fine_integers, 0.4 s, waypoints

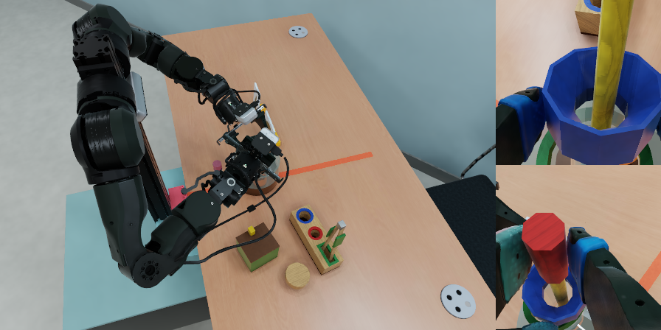R 310 -65 266, 69 69 -23, 60 -72 -34, 16. L 307 -17 182, 44 -72 -53, -89 -42 -17, 50. Camera 122 -561 922, 15 55 -82, 96 -27 0
31001,-6511,26562,-20021,-4341,-13553,1577,30738,-1692,18170,20057,-14119,12511,5037

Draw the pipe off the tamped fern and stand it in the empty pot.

30777,-5761,26746,-20158,-4692,-13607,0,30734,-1675,18177,20060,-14136,12490,876
